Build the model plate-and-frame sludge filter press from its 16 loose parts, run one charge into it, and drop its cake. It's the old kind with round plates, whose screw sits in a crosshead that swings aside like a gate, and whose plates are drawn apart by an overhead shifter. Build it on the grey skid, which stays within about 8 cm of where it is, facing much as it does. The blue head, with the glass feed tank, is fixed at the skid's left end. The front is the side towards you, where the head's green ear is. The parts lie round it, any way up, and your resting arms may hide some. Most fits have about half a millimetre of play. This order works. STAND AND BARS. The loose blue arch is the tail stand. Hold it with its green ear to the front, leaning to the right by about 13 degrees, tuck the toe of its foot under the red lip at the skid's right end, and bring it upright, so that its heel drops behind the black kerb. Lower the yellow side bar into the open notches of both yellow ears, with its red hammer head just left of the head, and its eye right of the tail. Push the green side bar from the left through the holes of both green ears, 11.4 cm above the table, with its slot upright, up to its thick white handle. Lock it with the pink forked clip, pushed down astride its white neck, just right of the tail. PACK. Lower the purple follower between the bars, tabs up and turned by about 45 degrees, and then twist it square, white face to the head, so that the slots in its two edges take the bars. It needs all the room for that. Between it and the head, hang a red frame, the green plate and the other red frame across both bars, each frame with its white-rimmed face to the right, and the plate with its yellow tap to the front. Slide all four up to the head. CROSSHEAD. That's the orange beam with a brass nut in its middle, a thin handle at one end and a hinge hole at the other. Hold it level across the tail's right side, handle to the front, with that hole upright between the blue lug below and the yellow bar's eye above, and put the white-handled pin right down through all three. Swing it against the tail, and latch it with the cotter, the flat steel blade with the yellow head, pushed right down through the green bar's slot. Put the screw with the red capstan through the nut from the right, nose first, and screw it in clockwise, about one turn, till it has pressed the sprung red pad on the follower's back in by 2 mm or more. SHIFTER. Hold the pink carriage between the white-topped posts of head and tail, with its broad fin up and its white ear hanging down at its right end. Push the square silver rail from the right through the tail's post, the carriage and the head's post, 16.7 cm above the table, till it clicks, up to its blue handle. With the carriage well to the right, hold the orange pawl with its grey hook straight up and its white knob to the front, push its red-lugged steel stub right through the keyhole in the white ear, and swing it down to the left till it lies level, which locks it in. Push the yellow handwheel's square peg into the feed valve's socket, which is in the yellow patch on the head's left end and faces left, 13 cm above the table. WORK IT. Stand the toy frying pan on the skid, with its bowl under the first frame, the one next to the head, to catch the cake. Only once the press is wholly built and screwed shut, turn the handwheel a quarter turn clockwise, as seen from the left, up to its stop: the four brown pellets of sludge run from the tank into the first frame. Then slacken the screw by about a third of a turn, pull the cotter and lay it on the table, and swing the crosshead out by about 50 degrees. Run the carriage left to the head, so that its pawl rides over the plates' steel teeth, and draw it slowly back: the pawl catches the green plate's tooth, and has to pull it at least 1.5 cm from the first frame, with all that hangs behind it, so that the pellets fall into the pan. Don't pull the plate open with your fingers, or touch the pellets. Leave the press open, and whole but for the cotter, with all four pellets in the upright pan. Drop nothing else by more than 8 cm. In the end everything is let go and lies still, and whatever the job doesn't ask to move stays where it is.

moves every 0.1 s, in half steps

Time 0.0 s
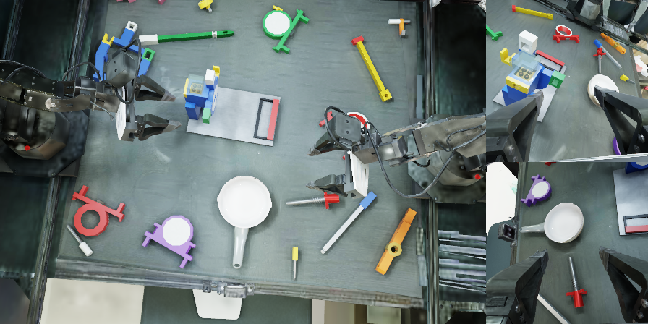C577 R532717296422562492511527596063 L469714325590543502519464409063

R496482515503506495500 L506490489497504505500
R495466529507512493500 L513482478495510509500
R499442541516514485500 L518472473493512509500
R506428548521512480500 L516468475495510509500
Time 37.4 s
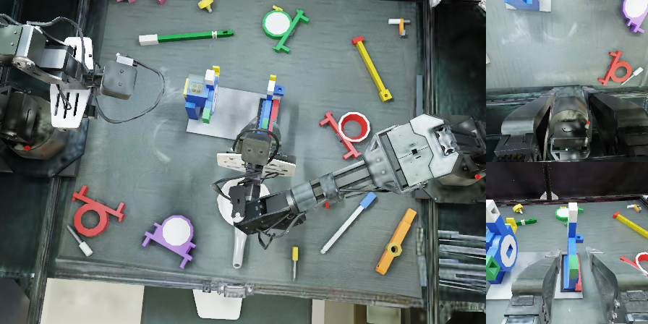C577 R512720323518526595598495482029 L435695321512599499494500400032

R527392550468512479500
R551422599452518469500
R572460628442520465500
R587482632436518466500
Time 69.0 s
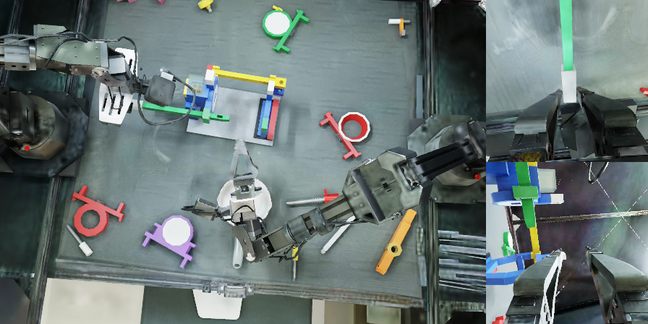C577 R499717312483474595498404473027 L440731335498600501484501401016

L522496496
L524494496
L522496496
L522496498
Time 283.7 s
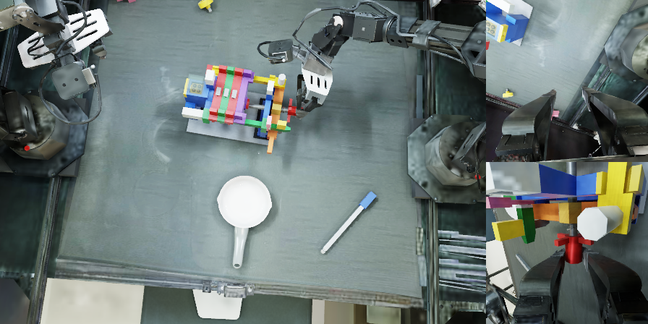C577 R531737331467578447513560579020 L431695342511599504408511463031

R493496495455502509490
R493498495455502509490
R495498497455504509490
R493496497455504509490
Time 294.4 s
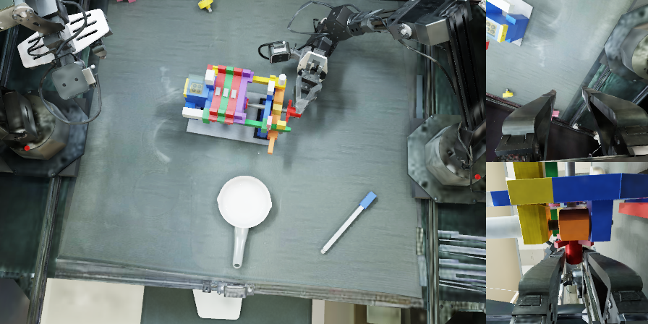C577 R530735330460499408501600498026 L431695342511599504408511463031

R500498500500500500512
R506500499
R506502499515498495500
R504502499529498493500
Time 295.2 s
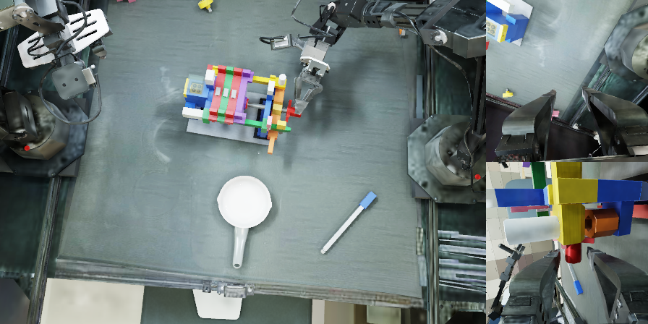C577 R530736331461542418508590542032 L431695342511599504408511463031

R503504495583496484500
R503504495583498484500
R502504500583498484500
R500504502585498484500
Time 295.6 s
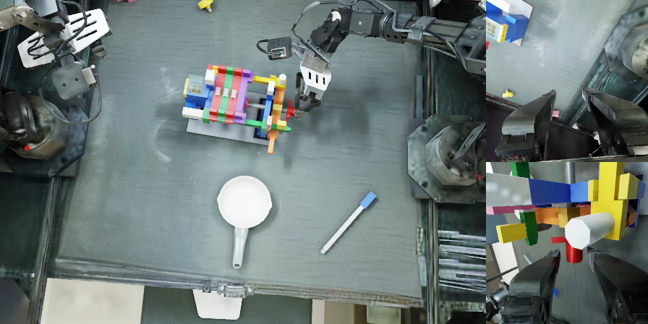C577 R530736331468579449516558580032 L431695342511599504408511463031

R503506504585498484500
R501506506587496486500
R499504508571496490500
R497500507558494493500
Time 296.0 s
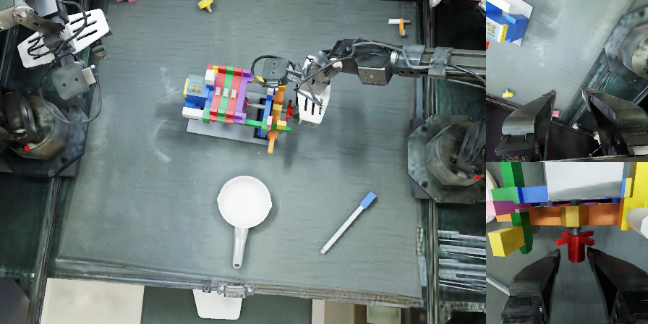C577 R531737331476596489518516597032 L431695342511599504408511463031

R499500508534496496500
R497498509516498499500
R495500507506500501500
R495500505
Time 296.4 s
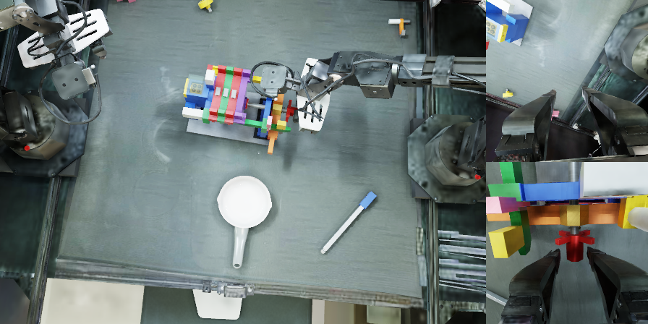C577 R531737331478597498516506598032 L431695342511599504408511463031

R495498505
R495500505
R496500501
hold
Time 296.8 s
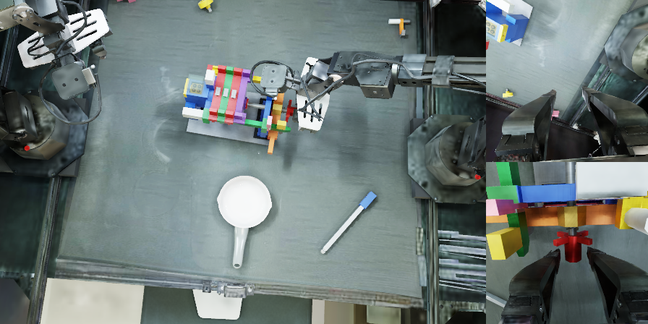C577 R531737332477597499517505598032 L431695342511599504408511463031

hold
hold
hold
R498500498500500500467
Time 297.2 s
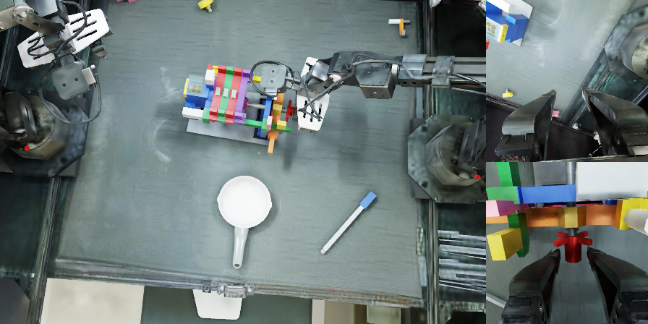C577 R531737332477597499517505598026 L431695342511599504408511463031

R500502500500500500467
R498500500500500500481
R500500500500500500481
R498500500500500500481
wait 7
R500500500492500501490
R498500498487500504490
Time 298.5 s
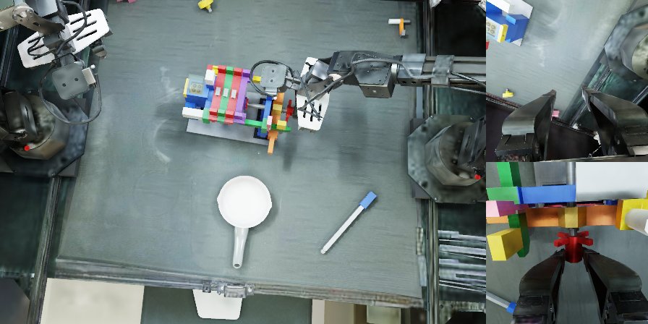C577 R530737332477597497517507598020 L431695342511599504408511463031

R498500498473500507490
R497498496465500508490
R497498496459502509490
R497498496457504507490
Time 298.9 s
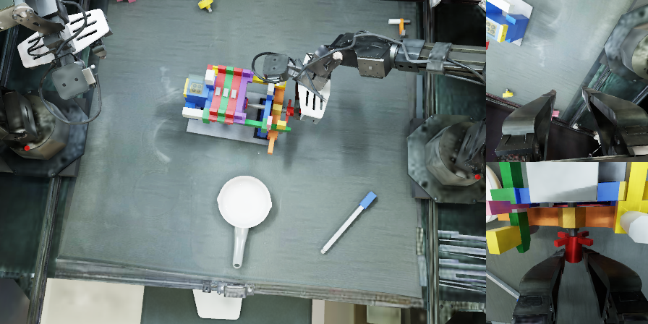C577 R530737332474595481516524596020 L431695342511599504408511463031

R495496497455504508490
R495496497455504508490
R495496497457502509490
R497496496457502509490
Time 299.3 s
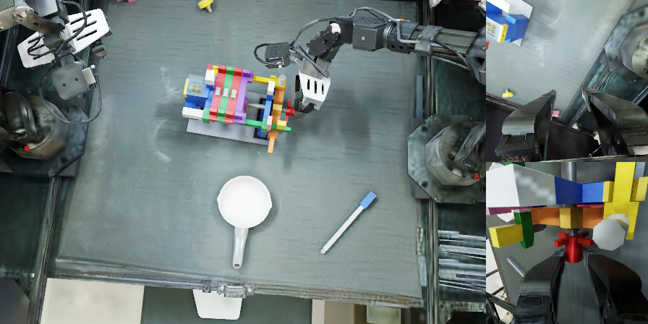C577 R530737331469584455515551585020 L431695342511599504408511463031

R497496496457502509490
R497496496457502509490
R497496496455502508490
R497496496457502507490
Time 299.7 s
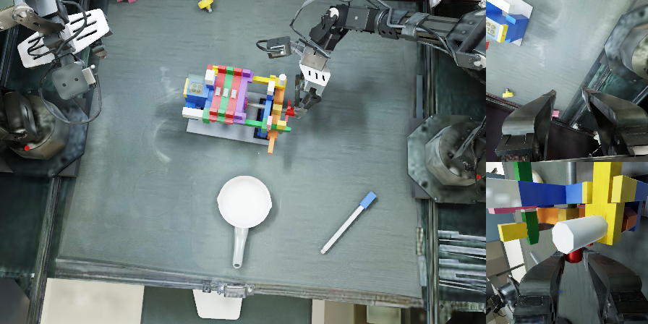C577 R530737331466568435512572569020 L431695342511599504408511463031

R497494496457502509490
R497494496457502509490
R498496498465502508490
R498496498473500507490
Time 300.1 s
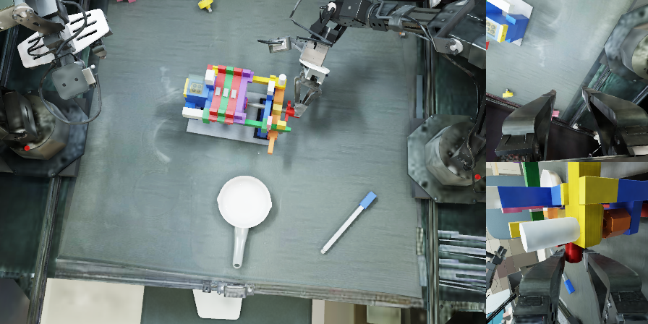C577 R530736330463550422510586550020 L431695342511599504408511463031

R500498498485500505490
R500496498492500503490
hold
hold
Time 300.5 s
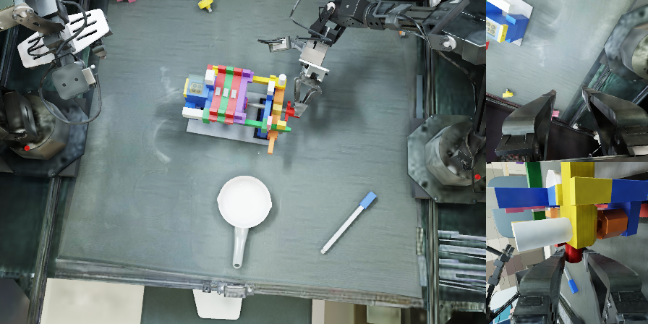C577 R530736330463546419509588546020 L431695342511599504408511463031

hold
R498498498498500502514
R500498498498500502513
R500496498498500502511
R500494498
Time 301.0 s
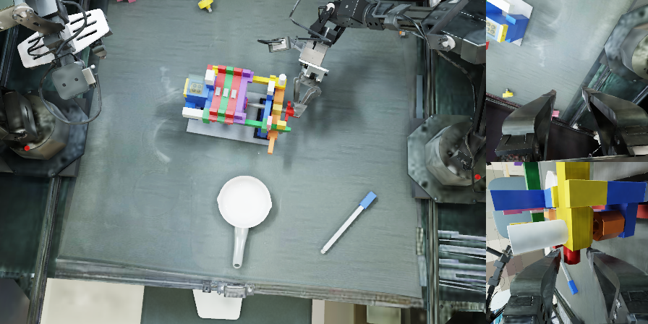C577 R529737331462546419510588546031 L431695342511599504408511463031

R500494500
R502496498
R502496498
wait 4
R507488519 L512518510489492498492
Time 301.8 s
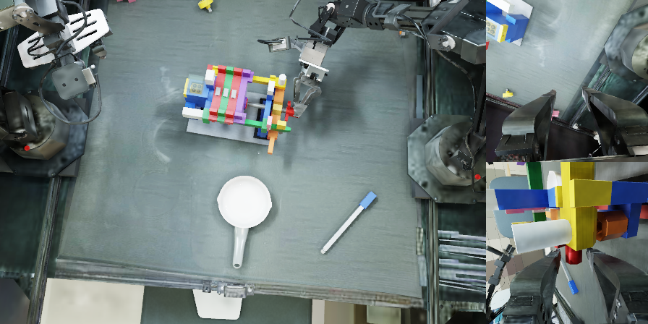C577 R530736330463545419509589545031 L432695342511599503408512462030

R514478536 L526536520479484497492
R513450553500504500500 L538560546466468491495
R508426563500506502500 L545574564457458485500
R503390556 L540582593453442475500
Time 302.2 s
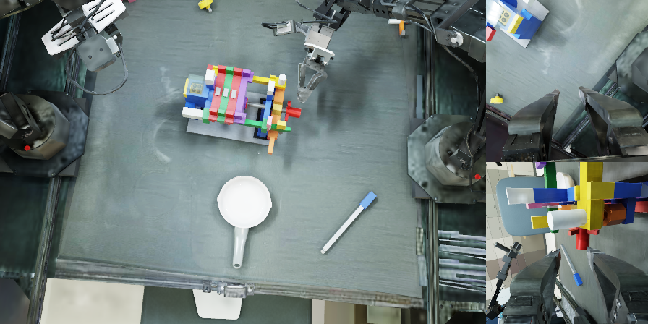C577 R531727337462544418509589544031 L438705351519597486418508443024

R502366546 L533584612454432467500
R514354524510498500500 L511580630461426462500
R528354508516492497500 L494574637467422461500
R555380477539484492500 L472568636476420463500
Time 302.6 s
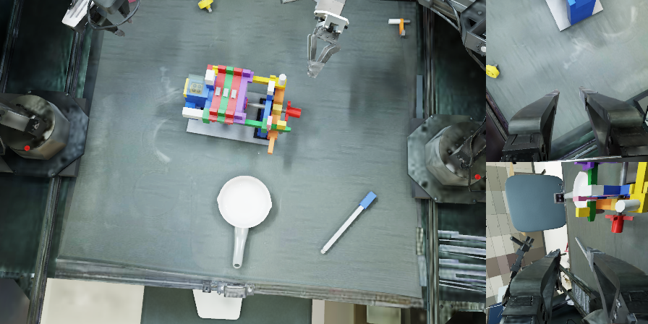C577 R535703339465549420509586550031 L439719375547586481453506412024

R575410453556478485500 L455564635480420467500
R592450442572474484500 L434562628487422470500
R600482441578472483500 L421562621490424473500
R603508463579474487500 L415556601492430479500
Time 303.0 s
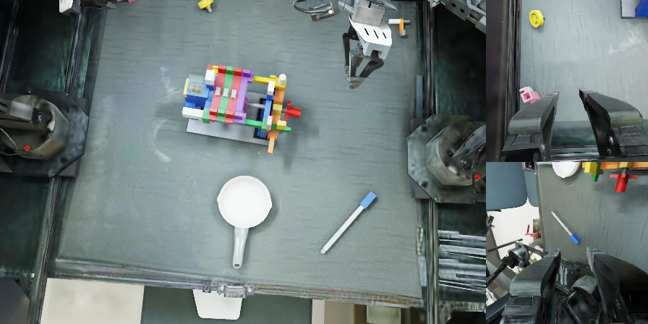C577 R549693330480577440505562578031 L429729396565576499494504400024

R605518483581474489500 L419554584493438483500
R594520505574476492500 L434550564496450487500
R583516515568478495500 L445548550496458488500
R565514524556484497500 L477540530497474494500
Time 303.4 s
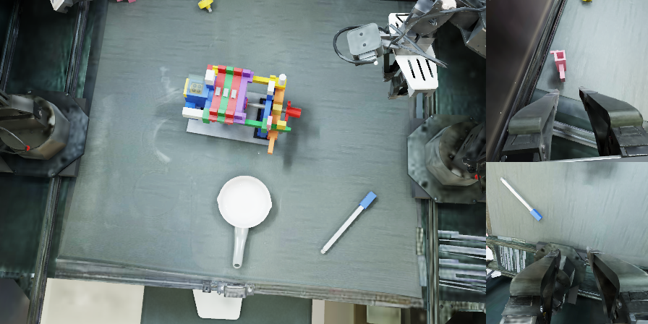C577 R568694328489598483490516598031 L415739410567571520529500404024

R553510526546486498500 L503534518499486496500
R537508526536490498500 L513520504
R528508524528494497500 L513508496
R513510518516498497500 L511500494
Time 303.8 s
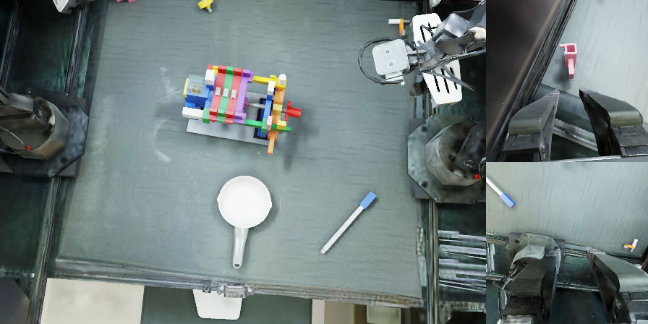C577 R576693331488599504483494598031 L415743412567571524535499406024

R502510512506500497500 L509500492
R493510509 L511500492
R493510509 L509498492
R493510509 L507498493
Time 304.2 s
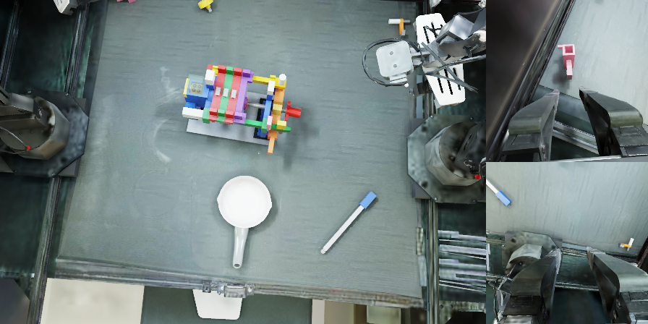C577 R577693331487599506483492598031 L416743411567570523534499406024

R493510509 L504496497
R495508507 L504496499
R497506505
R498504502
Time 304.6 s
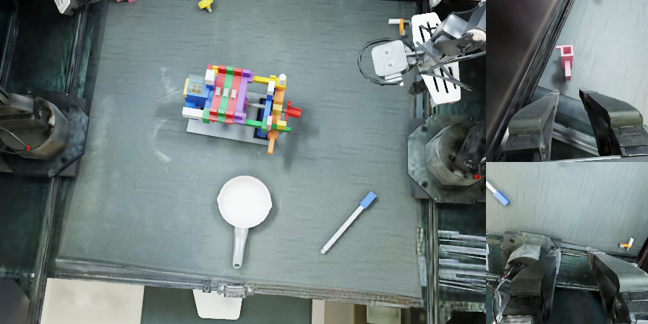C577 R576694332489599505483493598031 L416743411567570523534499406024

hold
L498496502
hold
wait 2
L509508505
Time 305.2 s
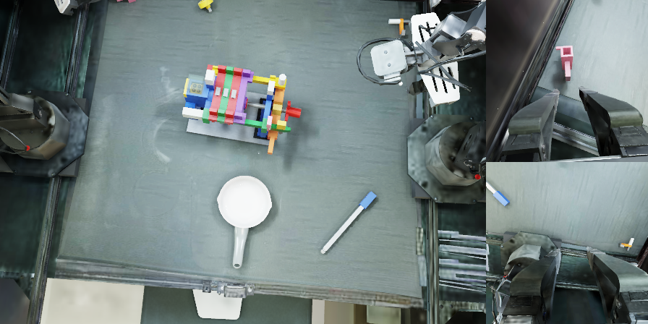C577 R576694332489599505483493598031 L416743411567570523533499406024

L519518507
L532530507
L532538507
L527534506498500502500
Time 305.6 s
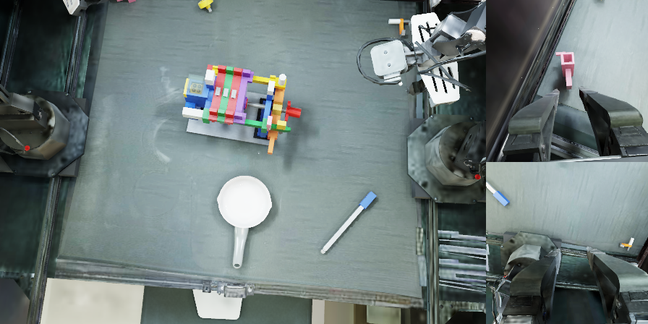C577 R576694332489599505483493598031 L421746413567570524533500406024

L515524504
L511522504
L511522504
L513522504
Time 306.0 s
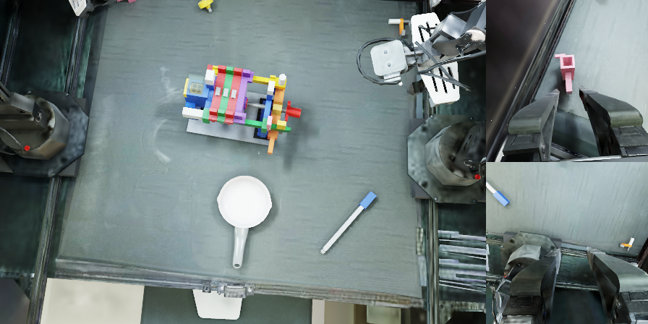C577 R576694332489599505483493598031 L423749413567570524533501406024

L513522504
L509516505
L509514507
L510516509
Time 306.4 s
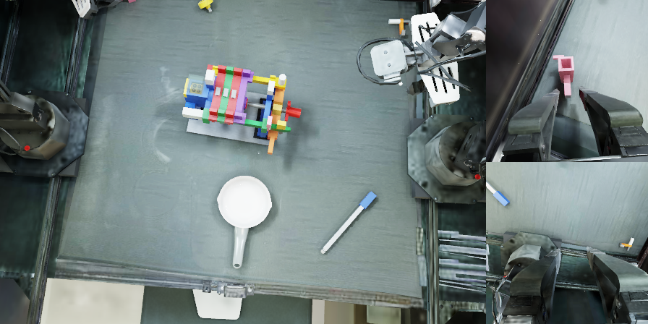C577 R576694332489599505483493598031 L425751413567571524533500406024

L509514507
L505510505
L503508506
L501506506
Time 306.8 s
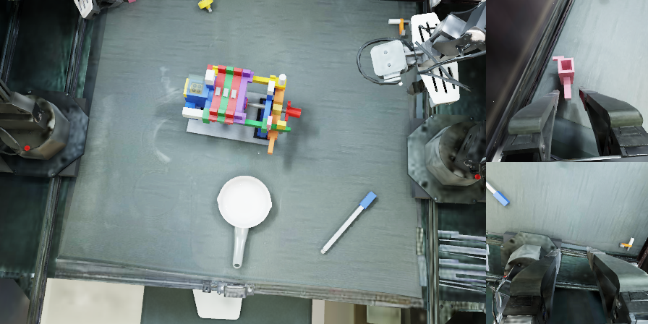C577 R576694332489599505483493598031 L425752414567571524533500406024

L501506506
L501506504
L500504502
hold
